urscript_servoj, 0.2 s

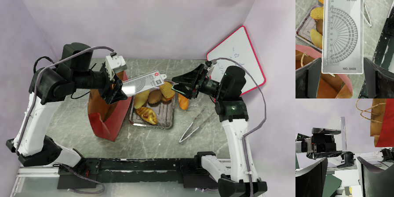R joints 2 58 72 -23 -59 80, 222 -132 436, 47 88 -7, 1 -8 -100, 44. L joints -40 85 127 -78 25 16, 198 67 430, 33 -79 -52, -92 -39 0, 68. Camera -166 -12 971, 51 -3 -86, -1 -100 3
servoj([0.0343, 1.0111, 1.2515, -0.3965, -1.0323, 1.3946]) # right
rq_move(125) # right
servoj([-0.6991, 1.4752, 2.2138, -1.3532, 0.4280, 0.2806]) # left
rq_move(56) # left

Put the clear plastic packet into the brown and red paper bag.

servoj([-0.7020, 1.4758, 2.2132, -1.3505, 0.4288, 0.2821]) # left
rq_move(74) # left
